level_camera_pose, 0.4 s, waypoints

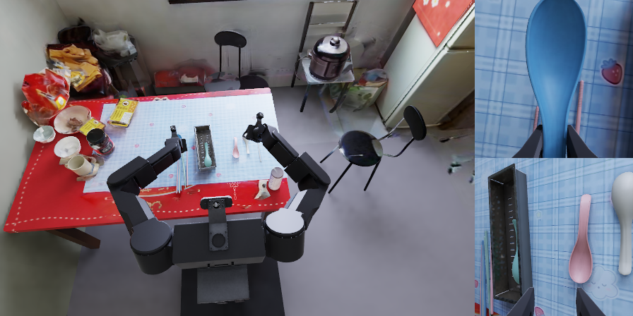R 35 1085 758, -55 74 38, 82 57 7, 29. L -326 1174 739, -8 91 41, 98 0 20, 16. Camera 1259, -1 87 50, 100 1 0
R509771440445574538582557507029 L419793435492591541598500520016

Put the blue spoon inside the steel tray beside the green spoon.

R510771440445575538582557507028 L445796449499591541600499505011
